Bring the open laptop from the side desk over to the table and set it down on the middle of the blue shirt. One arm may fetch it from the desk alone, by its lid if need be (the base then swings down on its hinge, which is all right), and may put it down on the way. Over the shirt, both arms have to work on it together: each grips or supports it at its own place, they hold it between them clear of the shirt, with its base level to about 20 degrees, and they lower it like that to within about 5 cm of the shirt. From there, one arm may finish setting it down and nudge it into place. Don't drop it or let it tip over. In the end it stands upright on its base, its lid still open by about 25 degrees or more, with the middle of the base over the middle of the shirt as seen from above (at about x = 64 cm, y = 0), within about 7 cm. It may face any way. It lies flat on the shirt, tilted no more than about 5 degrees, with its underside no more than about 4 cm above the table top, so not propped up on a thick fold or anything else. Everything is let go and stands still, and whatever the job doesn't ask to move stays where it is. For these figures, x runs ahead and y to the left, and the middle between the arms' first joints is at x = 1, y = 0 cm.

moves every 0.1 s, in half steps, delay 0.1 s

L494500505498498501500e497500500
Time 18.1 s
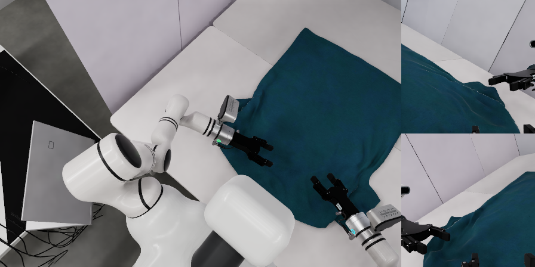C567 R591732312464532588589540522063e577680223 L555734328589530467481459411064e468684311

L476502524497492503500e484502500
L447506549494484508500e469502501
L415508573489476512500e455504500
L386508585489470515500e439502498
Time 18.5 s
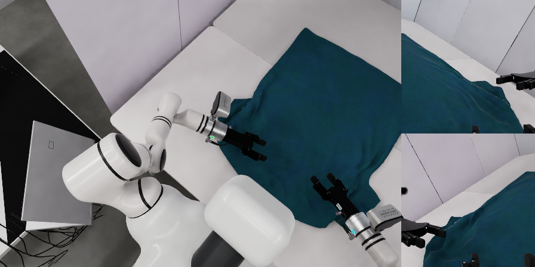C567 R591732312464532588589540522063e577680223 L548734335591532473489455411064e464684311

L357508592487464519500e425502491
L327504588486460520500e415496485
L301500580484458525500e404490478
L279494561484456530500e397484471
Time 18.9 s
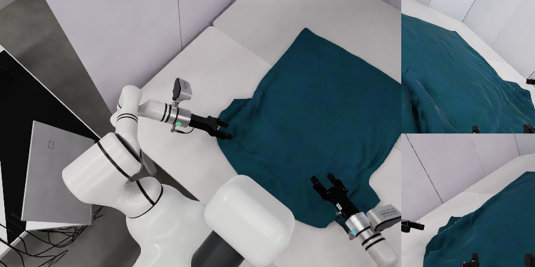C567 R591732312464532588589540522063e577680223 L518735353590543493519446418064e449684308

L265482539484456533500e394476458
L260474512482456537500e393464451
L260462488480456541500e396454442
L269452461479458543500e401442436
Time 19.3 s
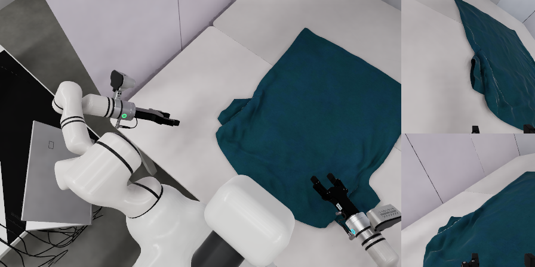C567 R591732312464532588589540522063e577680223 L471730359576563513557444439064e428678300

L281442439479460545500e408432432
L298436419476462548500e418422428
L319430406474462549500e432416429
L339426396474464549500e445412431
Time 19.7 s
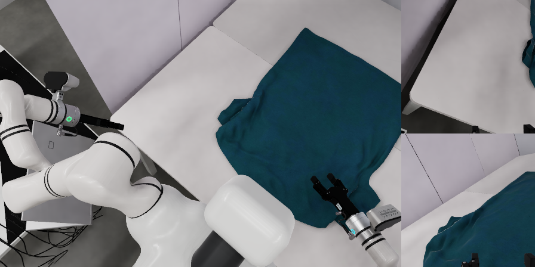C567 R591732312464532588589540522063e577680223 L428717346547586519586459470064e411664287

L362424392474468547500e457410436
L382426393473470545500e467410444
L403428399475474544500e478414450
L421432407478478541500e486422457
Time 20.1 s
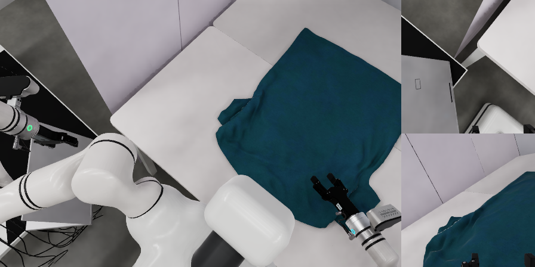C567 R591732312464532588589540522063e577680223 L402702325513599509599487499064e402647275

L436440418481480536500e494434466
L452450433484484527500e496446474
L468462451487488519500e498460483
L481476472492494512500e499476490
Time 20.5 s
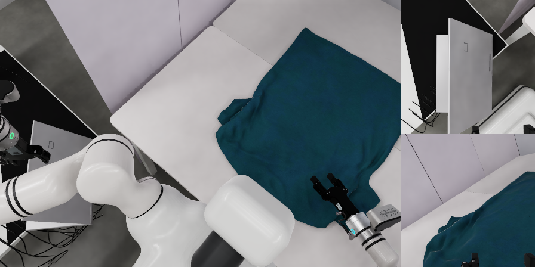C567 R591732312464532588589540522063e577680223 L390691310490599496599510513064e400635268

L492490488497498505500e500490494
L497498497
L500498500
hold
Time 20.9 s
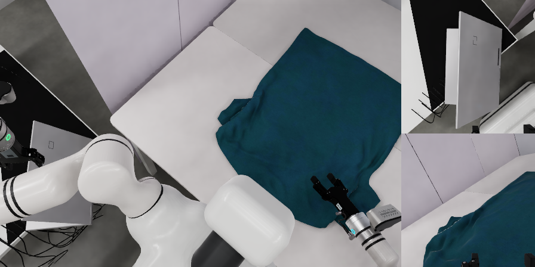C567 R591732312464532588589540522063e577680223 L388689308486599493598514514064e401632267

hold
L484524506507500496500
L468550512515502490500
L467562511517498485500e518520463
L468562512517496485500e515514471
L461558510515498487500
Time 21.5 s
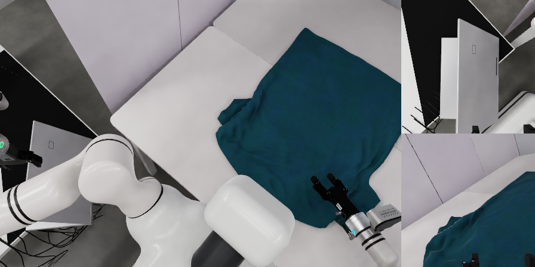C567 R591732312464532588589540522063e577680223 L383699310493600503599506513064e403637263

L464560510515498487500
L468560515515498487500
L466562516515498487500
L468556515515498487500
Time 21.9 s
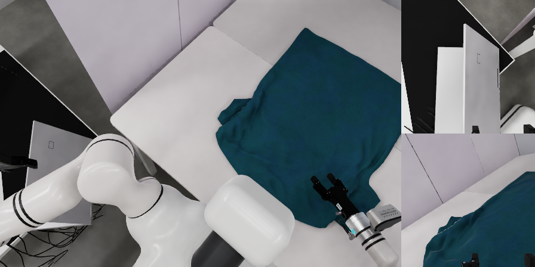C567 R591732312464532588589540522063e577680223 L374710313502599514599496512064e404642262

L481536509509498492500
L487528509508498493500
L484530509508502493500
L485528508508500493500
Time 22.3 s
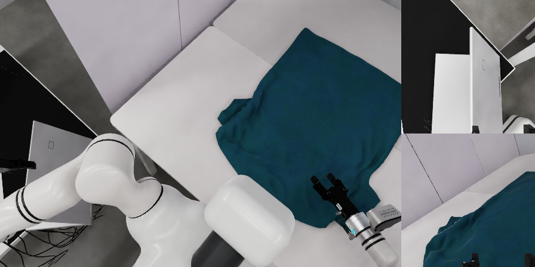C567 R591732312464532588589540522063e577680223 L370718315509597521599489512064e404645265

L488522511506500495500
L490518506505500496500
L491514508
L494512505503498497500
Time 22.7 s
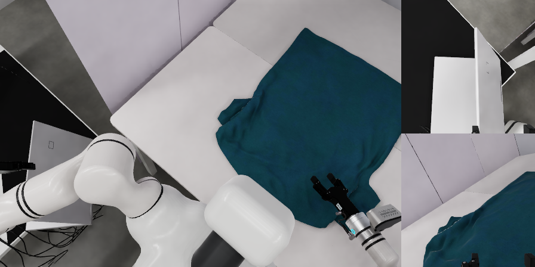C567 R591732312464532588589540522063e577680223 L367723316512596525598485511064e403646269

L493512504
L493510504503500497500
L492510507
L494508505503500497500
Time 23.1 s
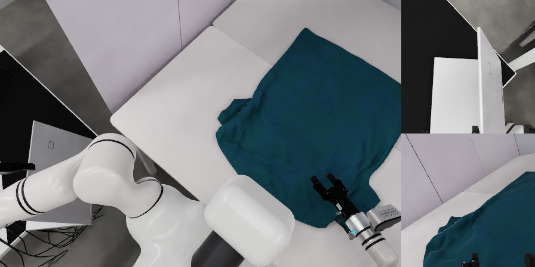C567 R591732312464532588589540522063e577680223 L366725316514595527598483511064e402646272

L498504504
L498500504
L498498504
hold
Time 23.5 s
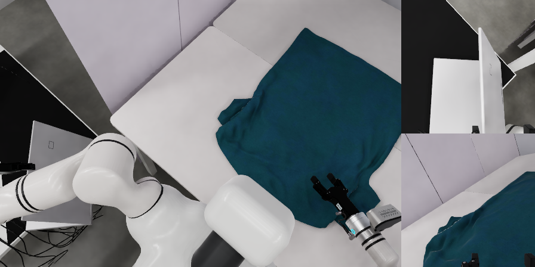C567 R591732312464532588589540522063e577680223 L366726317515595528598482510064e402646273

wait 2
L501528510
L505556517
L509542511
L508536509500500500500
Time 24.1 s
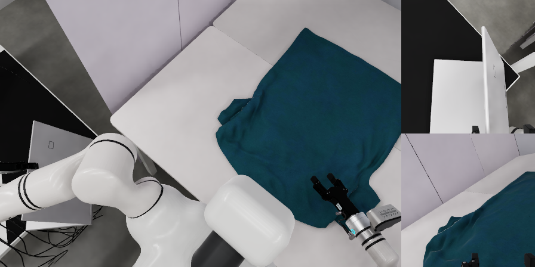C567 R591732312464532588589540522063e577680223 L366731319514595528598482510064e402648276

L504542510
L509546511
L505526506
L505520506
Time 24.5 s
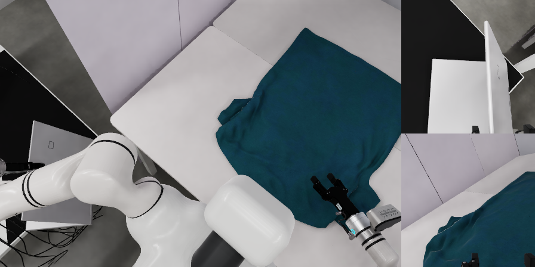C567 R591732312464532588589540522063e577680223 L366739321514595528598483510064e403651278

L504524505
L504524505
L504520502
L503516503498500501500e506510500
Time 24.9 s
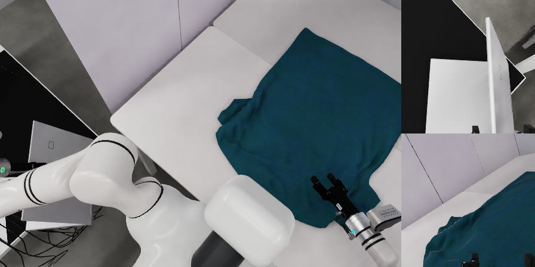C567 R591732312464532588589540522063e577680223 L367743322514595528598482511064e404653280

L503514503
L503514503
L503516503
L503512503
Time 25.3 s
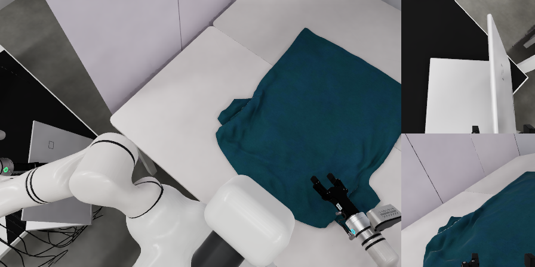C567 R591732312464532588589540522063e577680223 L367745323513595528598483511064e404654281

L501506502
hold
hold
hold
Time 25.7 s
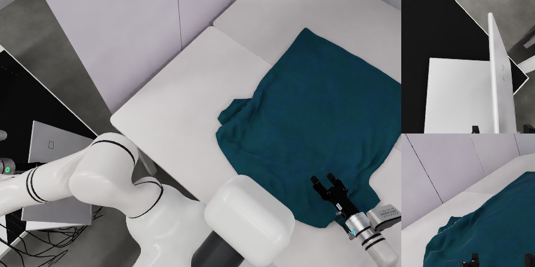C567 R591732312464532588589540522063e577680223 L367746323513595528598483511064e404654282

hold
L499500498500500500460
L500500500500500500460
L500500500500500500460
L500500500500500500469
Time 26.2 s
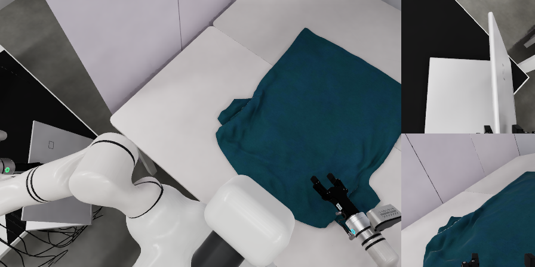C567 R591732312464532588589540522063e577680223 L367746323513595528598483511026e404654282

L504500502500500500480
L503500503500500500481
L501500502500500500481
L507496502
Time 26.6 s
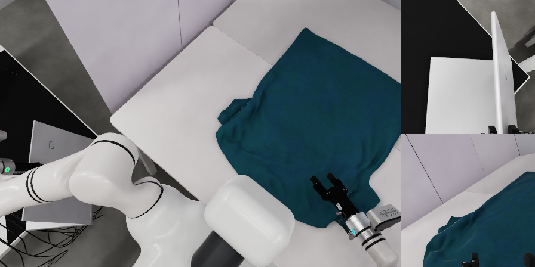C567 R591732312464532588589540522063e577680223 L367746323513595527598484511020e404655281

L514492504
L524488503503500497490
L530484503
L531482505502500496483
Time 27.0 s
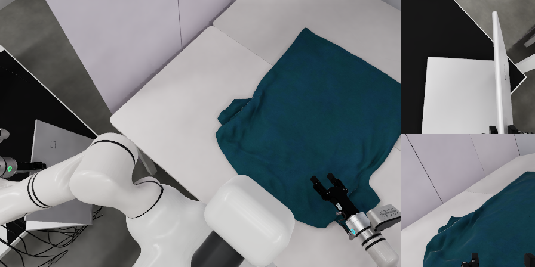C567 R591732312464532588589540522063e577680223 L370745323513595527598483512017e406656277

L531482508502502496485
L532482506503502497486
L532482506502500499487
L529484506502500499488
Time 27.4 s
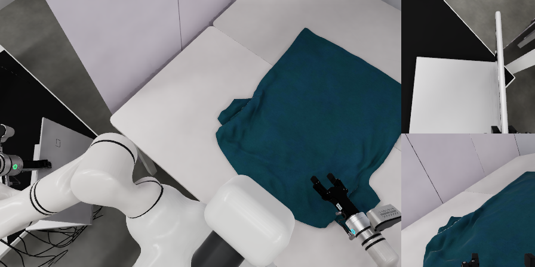C567 R591732312464532588589540522063e577680223 L376742324515595527598481512013e408657273

L524488506502502499489
L520490504502500499490
L511492504502500499490
L510492502
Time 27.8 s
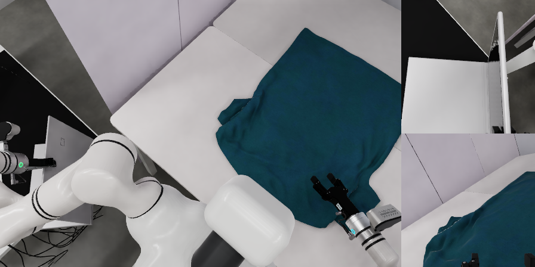C567 R591732312464532588589540522063e577680223 L381740324516595527597481511010e409659269

L511492504
L514490504
L514490504
L512490505503500497492
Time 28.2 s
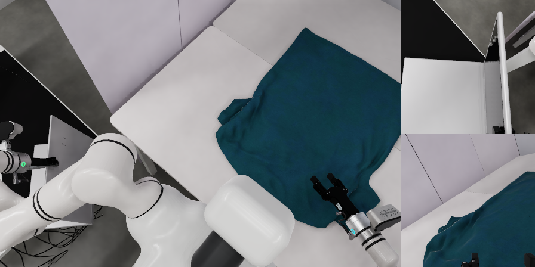C567 R591732312464532588589540522063e577680223 L383739325516595527597480511009e410659268

L505492503
L503494503
L501494504
L501494504
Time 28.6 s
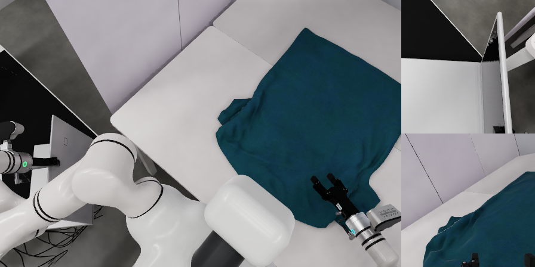C567 R591732312464532588589540522063e577680223 L385739324517595527597479511008e410659268

L501494504
L500494503
L500494503
L498494504
L498494504
L498486504
L498476504
L497462505
L494452508
L494438511
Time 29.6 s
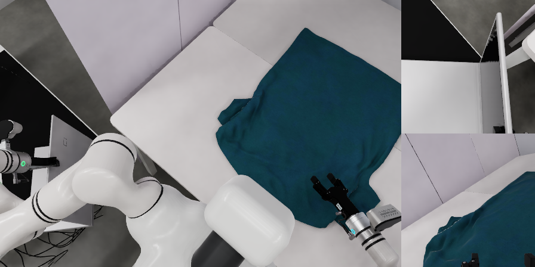C567 R591732312464532588589540522063e577680223 L385735324518595527597478511008e410658267

L494430511
L495426510
L495428510
L495428510
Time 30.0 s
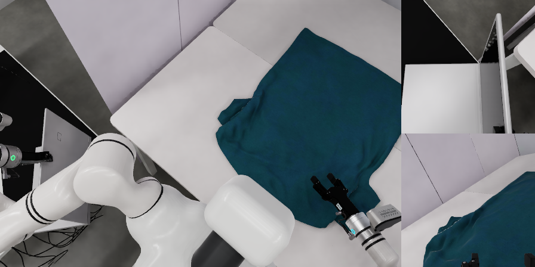C567 R591732312464532588589540522063e577680223 L385723324518595527597478512008e408653265

L495428510
L497430508
L497432508
L497436508
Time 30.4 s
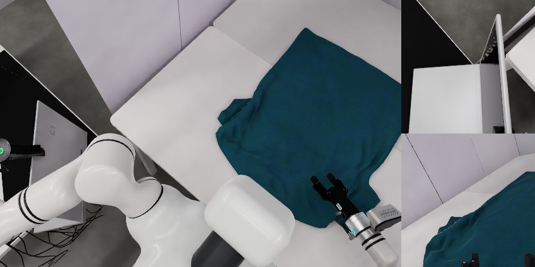C567 R591732312464532588589540522063e577680223 L385710324518595527597478512008e405646265

L497440508
L497442508
L497444508
L497444508
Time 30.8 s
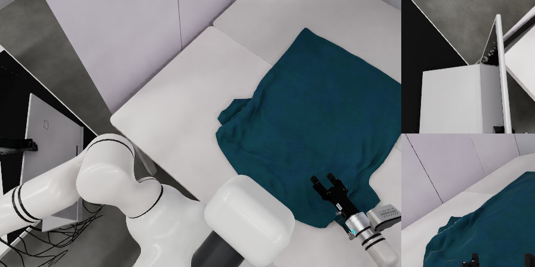C567 R591732312464532588589540522063e577680223 L385700324518595527597478512008e403641265

L499444508
L502444509
L502446509
L505446509e498452491
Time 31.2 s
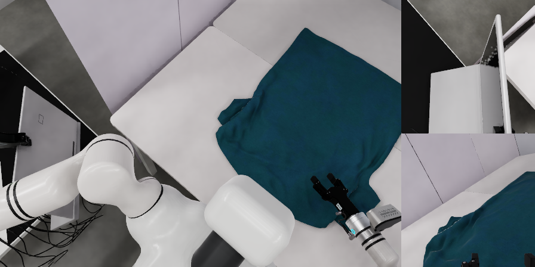C567 R591732312464532588589540522063e577680223 L386691324518595527597478512008e401635266

L509446508e499450487
L517444507
L519444507
L529446509
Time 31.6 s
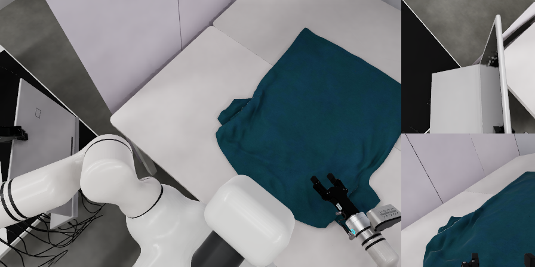C567 R591732312464532588589540522063e577680223 L388681324518595527597479512008e401627264

L533446511
L538448509e510450484
L539450508503504503493e513444481
L539450508503504503493
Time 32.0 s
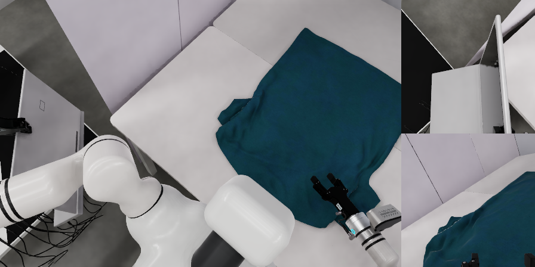C567 R591732312464532588589540522063e577680223 L396672325518595527597479511008e402620262

L539450508503506503493
L540450510503508500493
L543452510503512500493
L545454508503514500493e514450498
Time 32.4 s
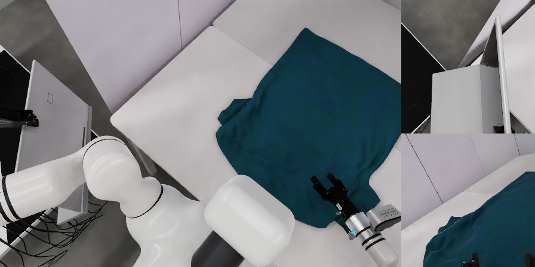C567 R591732312464532588589540522063e577680223 L405663325518595526598479506008e404612262

L542454508503516500493e517446495
L540452510503516500493
L542452511504516502493
L539456511506516500493
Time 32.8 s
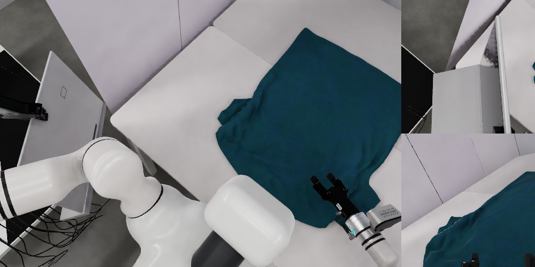C567 R591732312464532588589540522063e577680223 L414654325521595523598479495008e406603263

L538462509504516499493
L531468508502512499493e517460504
L525472507502510499493e521460500
L516478510503506500493
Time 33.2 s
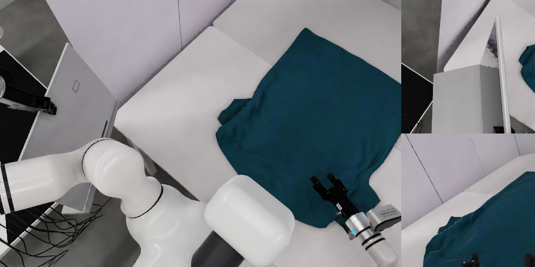C567 R591732312464532588589540522063e577680223 L421648325524595521596479484008e407598264

L512482511
L508486509
L507490508
L504492507
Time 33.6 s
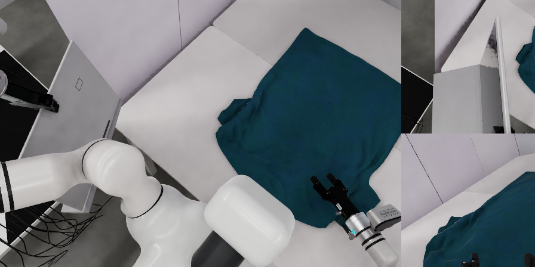C567 R591732312464532588589540522063e577680223 L422646325524595520596480482008e409595265

L502494509
L502494509
L502494509
L502494509
L502494509
L506494513
L510496515
L519500518
L523504520500502500493
